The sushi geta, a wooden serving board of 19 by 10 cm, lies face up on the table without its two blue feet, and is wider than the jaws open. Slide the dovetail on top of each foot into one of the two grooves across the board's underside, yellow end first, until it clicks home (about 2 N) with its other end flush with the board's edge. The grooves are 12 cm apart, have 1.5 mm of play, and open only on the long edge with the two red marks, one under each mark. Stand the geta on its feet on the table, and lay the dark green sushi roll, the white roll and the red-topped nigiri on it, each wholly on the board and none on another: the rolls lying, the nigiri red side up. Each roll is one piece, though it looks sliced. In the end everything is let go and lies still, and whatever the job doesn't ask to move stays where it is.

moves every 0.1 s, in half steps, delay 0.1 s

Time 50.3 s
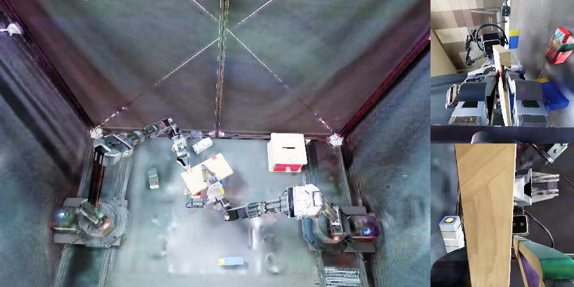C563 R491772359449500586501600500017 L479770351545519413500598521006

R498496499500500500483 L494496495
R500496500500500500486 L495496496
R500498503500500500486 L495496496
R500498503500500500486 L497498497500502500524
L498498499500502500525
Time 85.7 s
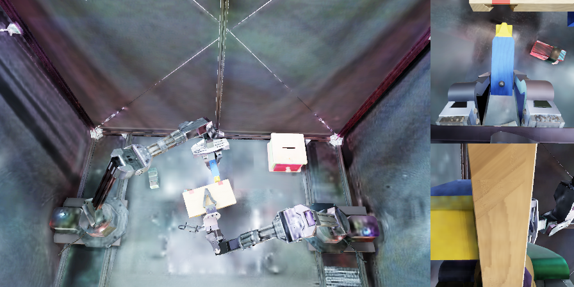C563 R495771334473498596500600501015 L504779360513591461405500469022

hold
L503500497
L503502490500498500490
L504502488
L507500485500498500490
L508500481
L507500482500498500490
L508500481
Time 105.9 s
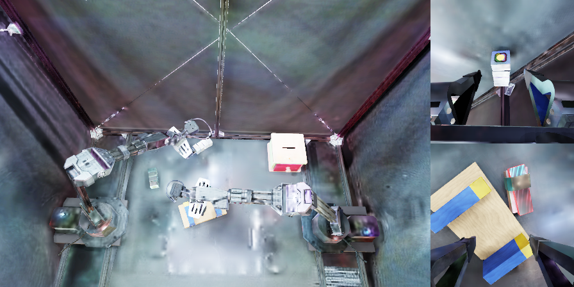C563 R491789327500599515467514406063 L478791390541587528444501583061

R523498506479542488500
R523500506479542488500
R522500508479542488500
R522500508480542487500
R523500506480540487500
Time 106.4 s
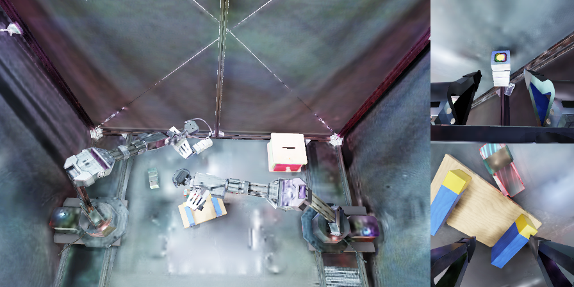C563 R496789328511599497440504420063 L478791390541587528444501583061

R525500504479540488500
R523502506479542488500
R523506506479542488500
R522510505480540487500
R522510502482534488500
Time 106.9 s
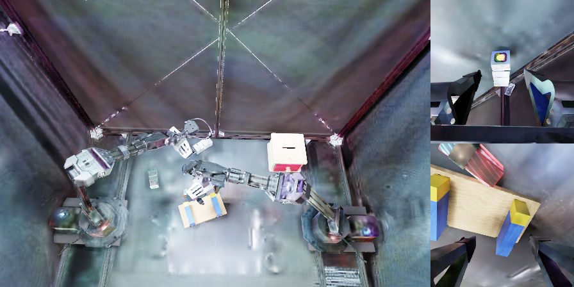C563 R500789330513597479418499442063 L478791390541587528444501583061

R521514499484526487500
R521514499484526487500
R521514499484528487500
R520512501486524489500
R516510503489520491500
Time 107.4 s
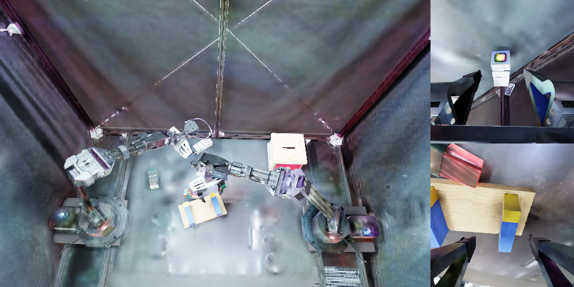C563 R503791330514593466408499460063 L478791390541587528444501583061

R514510498489516491500
R512508497492510494500
R510506498495504496500
R510506498
R508504496
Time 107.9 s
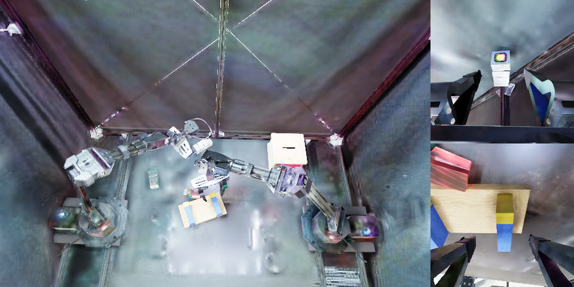C563 R504792331513592462406499466063 L478791390541587528444501583061

R507502498
R506498499
hold
hold
hold
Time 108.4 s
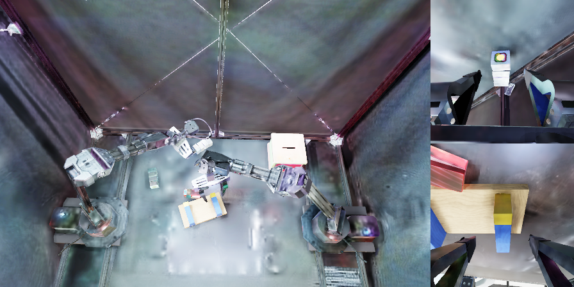C563 R505792330514591461406500466063 L478791390541587528444501583061

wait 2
R500502500
R500506500
R500518500500500500495
R497526500500500500495
R499534502500500500495
R500542500
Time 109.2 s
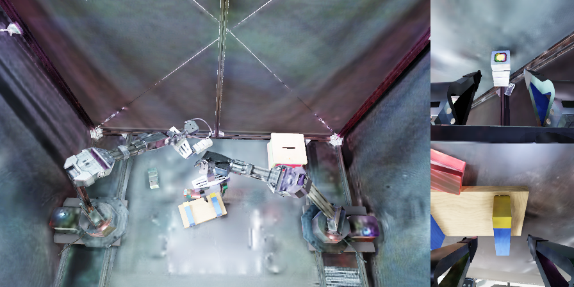C563 R505795330514591461406500467057 L478791390541587528444501583061

R501544498
R503540500
R503532500
R500526500
R500520500500498497492
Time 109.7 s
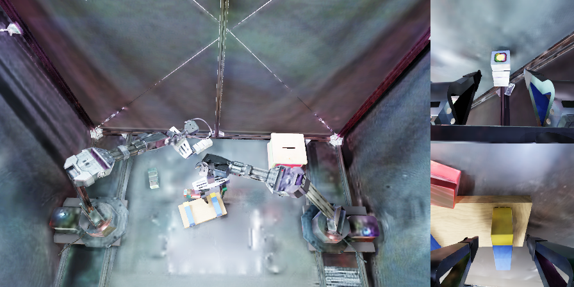C563 R505800330514591461405500467056 L478791390541587528444501583061

R501516498498498499492
R500512500500498500495
R500508500
R500508500
R501508498
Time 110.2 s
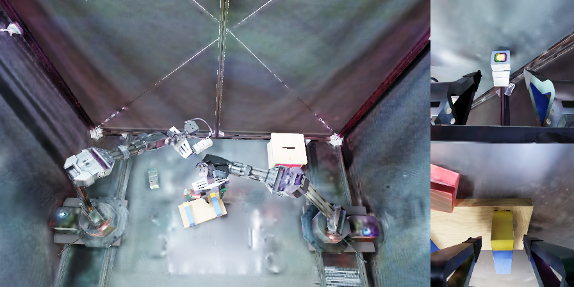C563 R505801330514591461406500467048 L478791390541587528444501583061

R500506500498500499488
R500504500500500500488
R500502500500500500477
R500498500500500500483
R500500500500500500479
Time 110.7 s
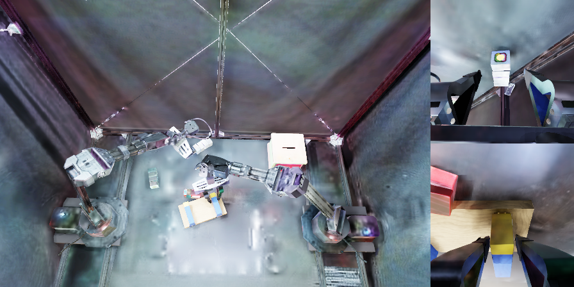C563 R505802330514591461406501467022 L478791390541587528444501583061

R500498500500500500486
R498498499500500500479
R500498500500500500479
R500498497502500501479
R500496497506500502490
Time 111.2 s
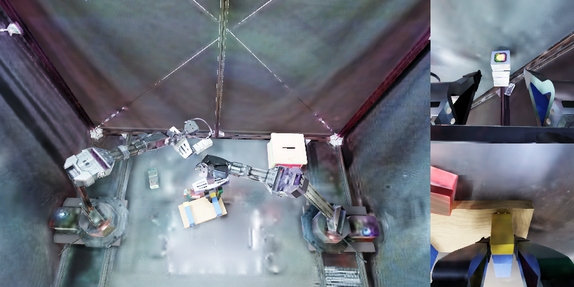C563 R505802330514591461406501467022 L478791390541587528444501583061

R502492494512500504490
R503488493519500505490
R503482490525500507490
R503478487528500510490
R504476488532498511490
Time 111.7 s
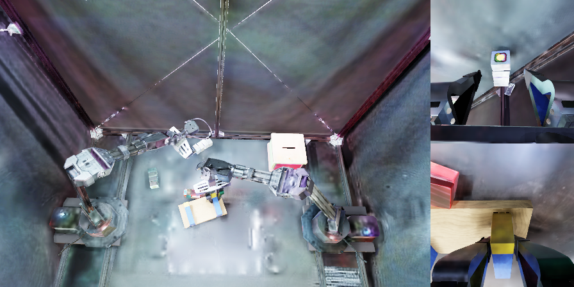C563 R506800330510596473405501468022 L478791390541587528444501583061

R504474485532498511490
R503474487534498512490
R502472491534500512490
R501472493533498513490
R501472496534498515490
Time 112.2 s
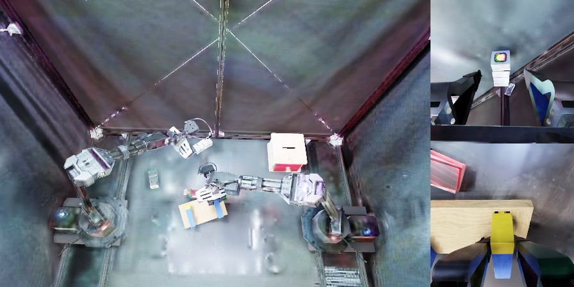C563 R506797327503600496405502467022 L478791390541587528444501583061

R498470496534500515490
R499470494534500515490
R498472496534498515490
R498472496534498515490
R497474497534498515490
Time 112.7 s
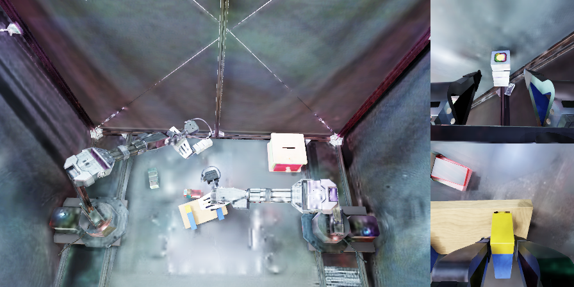C563 R507793326495598520405502468022 L478791390541587528444501583061

R498476499536498516490
R498478499536498516490
R497476497534498515490
R496480499536496513490
R496480499536496513490
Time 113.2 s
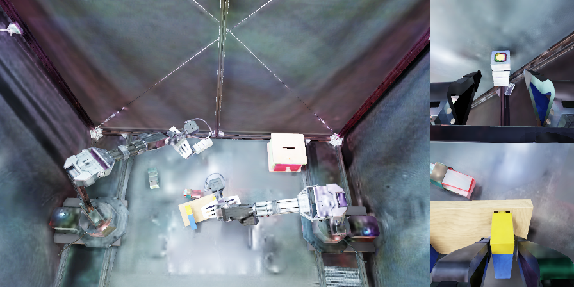C563 R508791325487589544405502469022 L478791390541587528444501583061

R497482500537496514490
R496482499536496516490
R494482501536496516490
R494484501536496513490
R496490499536496513490
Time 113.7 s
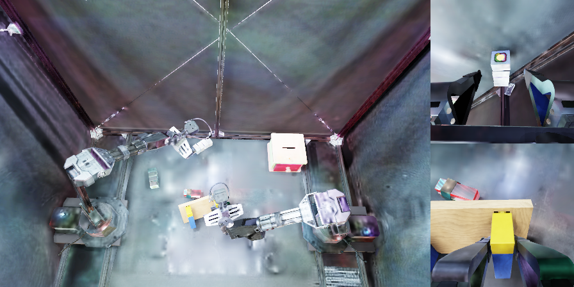C563 R508789324479574564405500469022 L478791390541587528444501583061

R497496497537496512490
R497500497535496510490
R495500496535496510490
R496502499534498509490
R496502499532498508490
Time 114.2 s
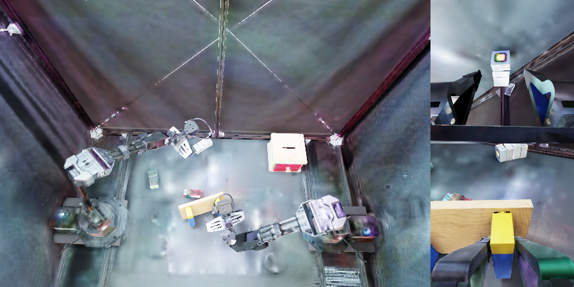C563 R508789323474555579405499469022 L478791390541587528444501583061

R497502497528496507490
R497500500523496506490
R498502499516496505490
R497504497510498503490
R497506497507498501490
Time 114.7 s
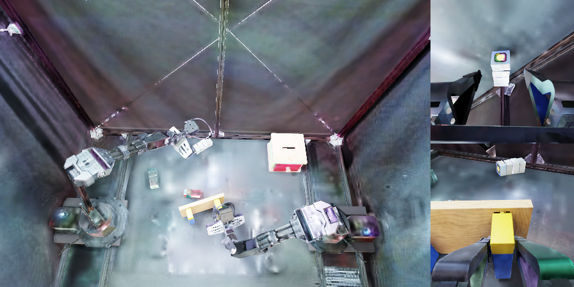C563 R508790324472544585405500468022 L478791390541587528444501583061

R497504497506498502490
R495502496505498504490
R495502496
R497502497
R495500496504496501490
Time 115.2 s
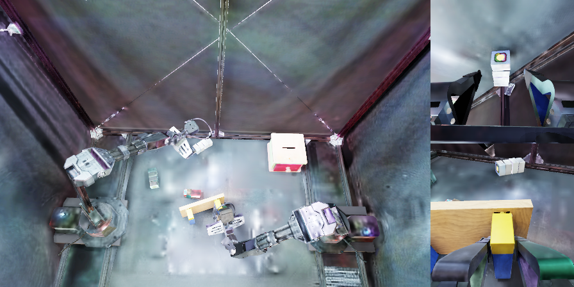C563 R508791324472544586405499469022 L478791390541587528444501583061

R497498495
R497500497
R497500497
R498500496
hold
hold
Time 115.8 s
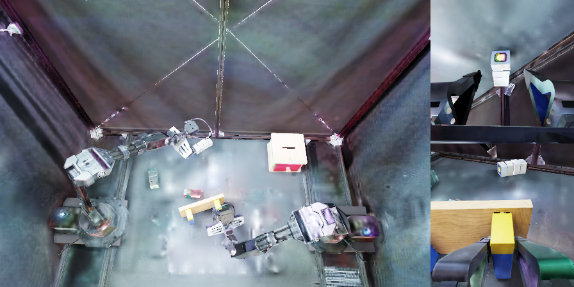C563 R507791323470542586405499468022 L478791390541587528444501583061

hold
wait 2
R498500499500500500514
R500500500500500500509
R500500500501500498519
R502500501498500499511
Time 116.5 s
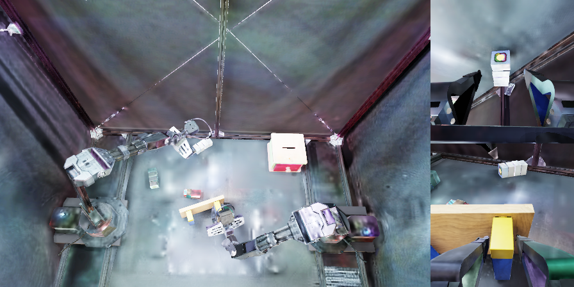C563 R507791323470541586406500467035 L478791390541587528444501583061

R501502498494502498509
R501500496488502496500
R502496491476502491514
R500488487465502492512
R496482489458502492506
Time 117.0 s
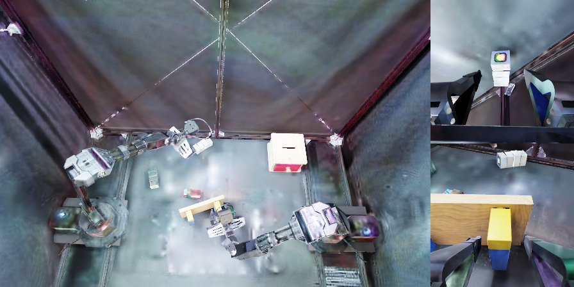C563 R509793321473553581406503467055 L478791390541587528444501583061

R497482495455504492500
R494482498453504491500
R493480497452504492500
R493480497452504492500
R491478498452504492500
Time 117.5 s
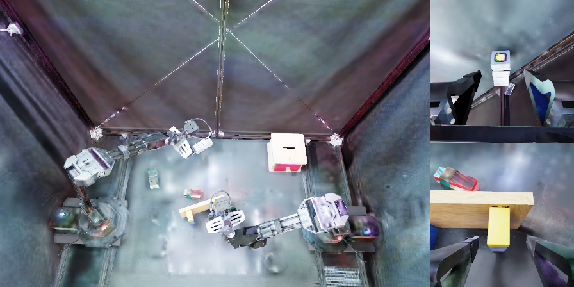C563 R510792320483579559406504467055 L478791390541587528444501583061

R490478497452504492500
R488476496453504495500
R488476496453504495500
R488474496454504494500
R487472497454504494500
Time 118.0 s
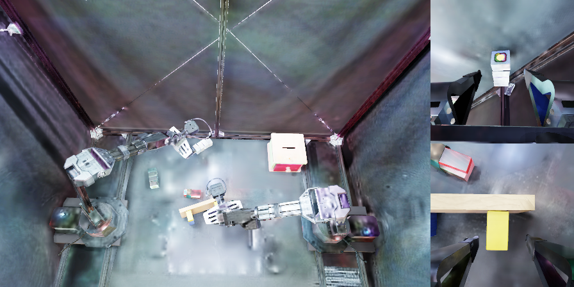C563 R510791319493595530406504467055 L478791390541587528444501583061

R487478497454504494500
R487484500453504491500
R488486503453504491500
R486484504453504491500
R488486503453502491500
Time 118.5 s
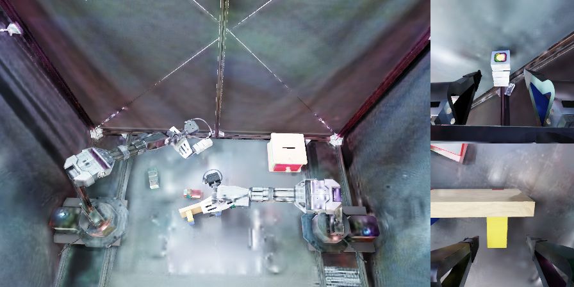C563 R511789318504600496405503467055 L478791390541587528444501583061

R486484502456502491500
R486482502458502492500
R486484504465502495500
R486484504476502498500
R486486504486502502500
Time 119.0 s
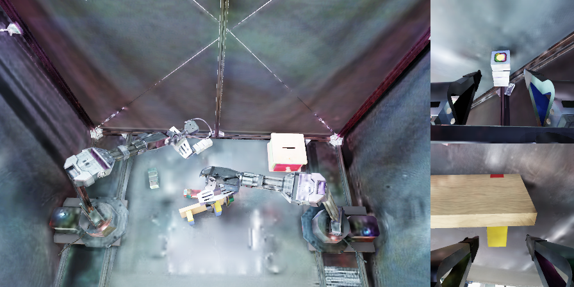C563 R511788319514594470405504468055 L478791390541587528444501583061

R486488502493500505500
R488490503497500507500
R488490503497500507500
R488490503498502506500
R489492504
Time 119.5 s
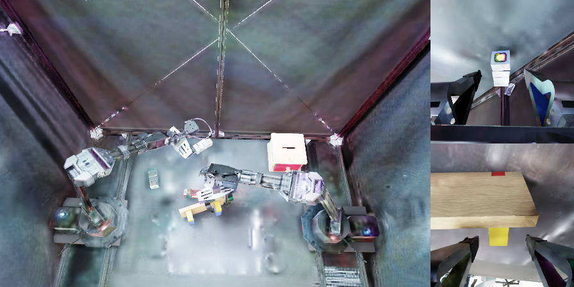C563 R510787318514594467406502467055 L478791390541587528444501583061

R493494505
R497496503
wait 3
R500502500
R500504500
R501510498
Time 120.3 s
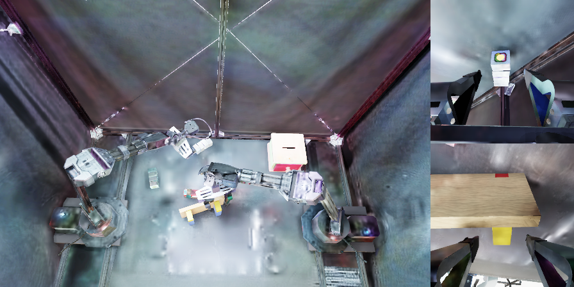C563 R509787319512594467405501468055 L478791390541587528444501583061

R501514498
R504520498
R505522497
R508522496
R508520496
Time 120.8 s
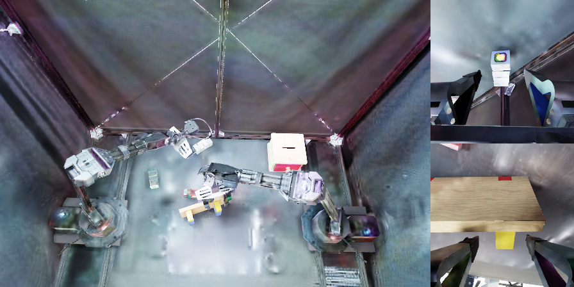C563 R508788319510594468405500469055 L478791390541587528444501583061

R508516496498498496491
R508514496498498496491
R508514496498498496494
R508510496
R508510496
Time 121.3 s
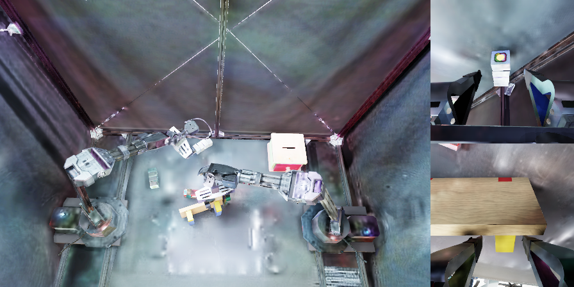C563 R508789319511594467405500468046 L478791390541587528444501583061

R507510498
R504506498500500497488
R503504500500500500488
R501500498500500500479
R501498498500500500485
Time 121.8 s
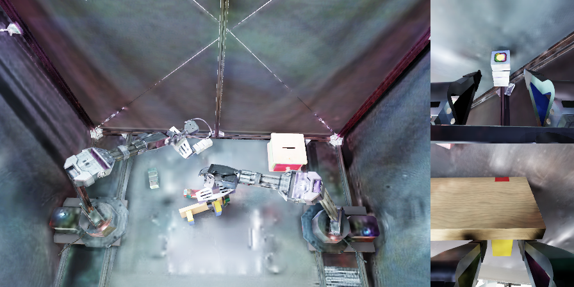C563 R509790319512594467405501468028 L478791390541587528444501583061

R500498500500500500480
R499498502502500501486
R499498502500500500479
R500498500500500500479
R498496499503500503479
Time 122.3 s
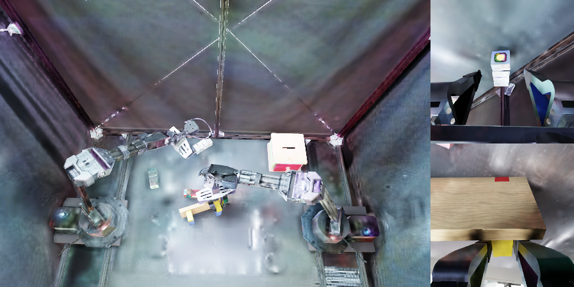C563 R509790318512594467405501468022 L478791390541587528444501583061

R498498496506500502490
R502498494512500504490
R503496490518500507490
R506498487524500509490
R505498484528500510490
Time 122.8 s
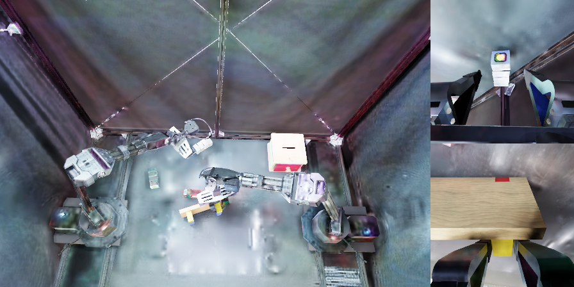C563 R510790317509596475405501468022 L478791390541587528444501583061

R507498482532500511490
R508498481534500512490
R508500481534498512490
R508500481534498512490
R507500482534498512490
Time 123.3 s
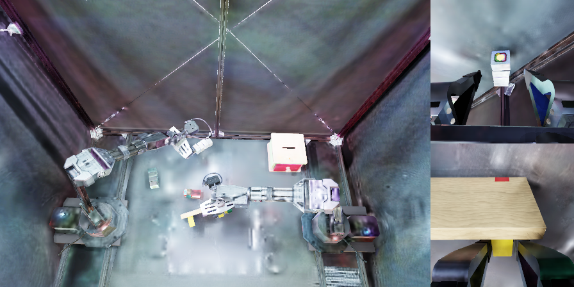C563 R511791313501600498405501468022 L478791390541587528444501583061

R507502482534498512490
R507502482534498512490
R505502484534498512490
R505504484534498512490
R506506487534498512490
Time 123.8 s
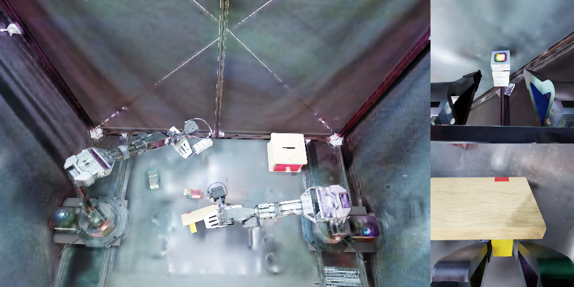C563 R512792308494597523405501469022 L478791390541587528444501583061

R504506485534498512490
R506508487535496510490
R506508487537496512490
R504510488537496512490
R503516487535496510490
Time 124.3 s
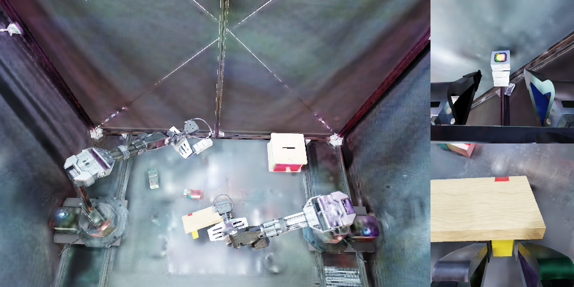C563 R514794305485588546405500470022 L478791390541587528444501583061

R502518488535496510490
R503516490535496510490
R502518491537496509490
R502518491537496509490
R503518493537498509490
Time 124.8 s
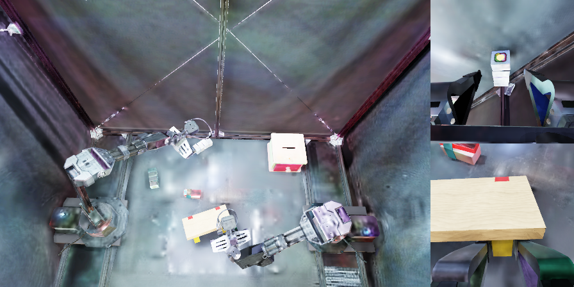C563 R514797301478573565405499470022 L478791390541587528444501583061

R504518495537498509490
R502518494535496508490
R501516496532496508490
R500514497529498508490
R500512497525498507490
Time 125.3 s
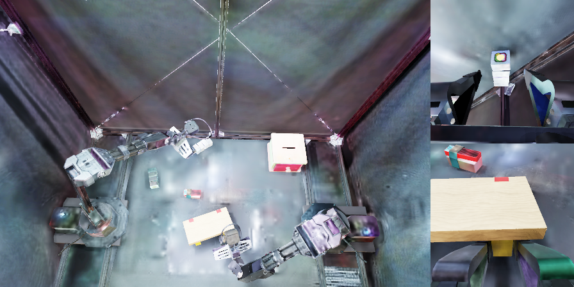C563 R516802300474555579405500469022 L478791390541587528444501583061

R498510499523498506490
R497508497521498506490
R495508496519498508490
R497508497515500507490
R497506497515500507490
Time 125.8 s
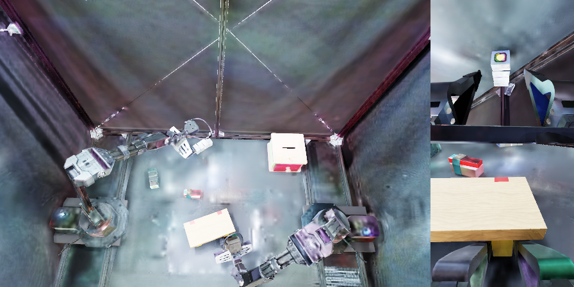C563 R516804299472543586405500469022 L478791390541587528444501583061

R497504497512500504490
R496504499507500503490
R496500499
R496500499
hold
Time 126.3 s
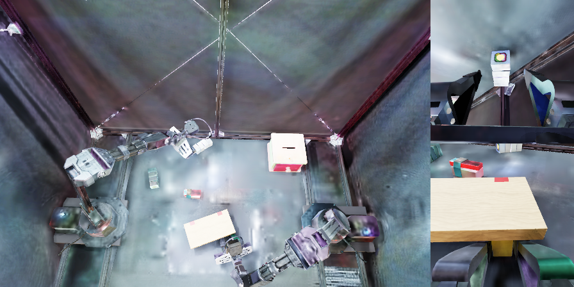C563 R516805299472540587405501469022 L478791390541587528444501583061

R496500499
R497498497503498503523
R497498500502498501523
R499498494502498501519
R503498493
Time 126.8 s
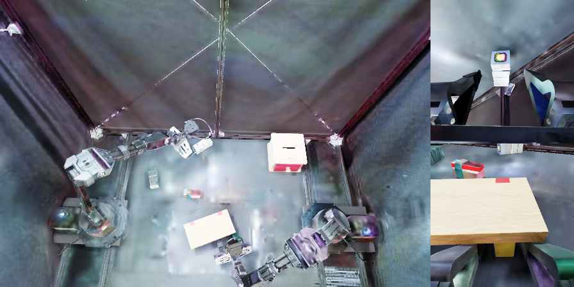C563 R515805299471538588405500469043 L478791390541587528444501583061

R505496484
R508494473
R513494464
R514494460
R511494468
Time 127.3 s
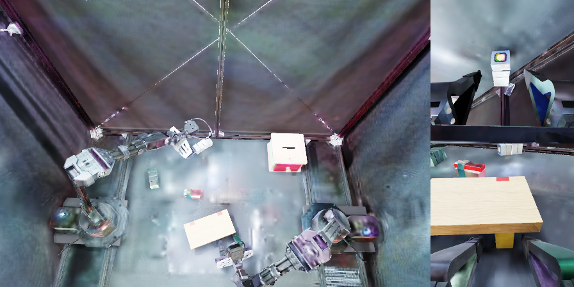C563 R517803294470537588405499468044 L478791390541587528444501583061

R510494475
R509496479
R509496479
R508496481
R508496483
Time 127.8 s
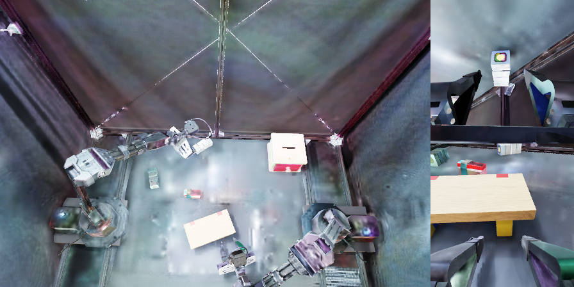C563 R519802290470537588405498469044 L478791390541587528444501583061

R507496482
R508496483
R506498487
R505500491
R504500495
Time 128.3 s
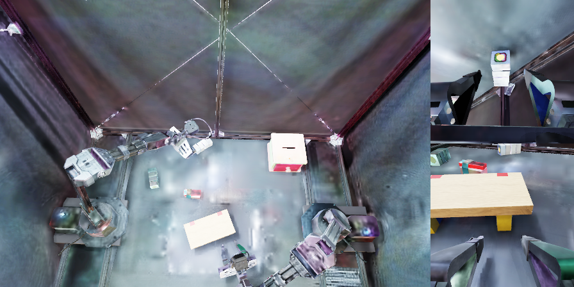C563 R519802287470537588405498469044 L478791390541587528444501583061

R503500497
R503500497
R503500497
R501500496
hold
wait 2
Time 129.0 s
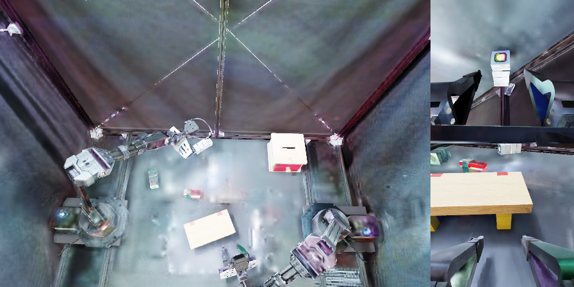C563 R520802287470538588405499468044 L478791390541587528444501583061

hold
R501490498
R501480498
R501454496500500500508
R502430491499500502508
R498420496496496502508
R494422498493492499500
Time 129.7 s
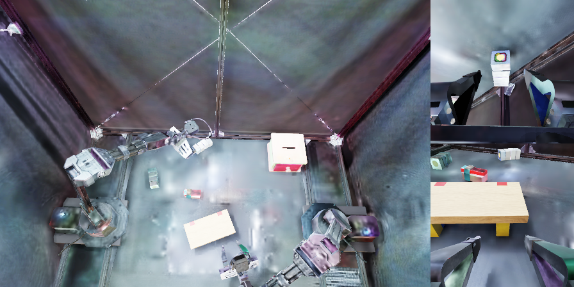C563 R520793286470538588406501467053 L478791390541587528444501583061

R487436513489484491500
R483452525486476486500
R473464537484470482500
R468474549482470481500
R464484551482468481505
